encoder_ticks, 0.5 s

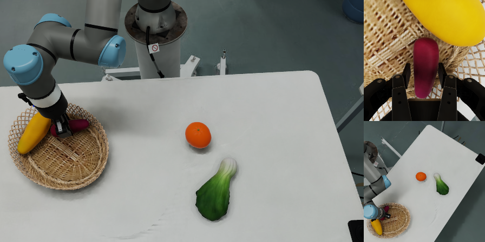R joints 100 -108 -114 -48 91 57, 534 -39 37, -1 0 -100, -74 -67 1, 49. Camera 809 438 887, -44 -18 -88, -39 92 1
3186,823,746,1500,3079,2700,49

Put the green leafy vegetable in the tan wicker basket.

3305,896,772,1401,3079,2742,72
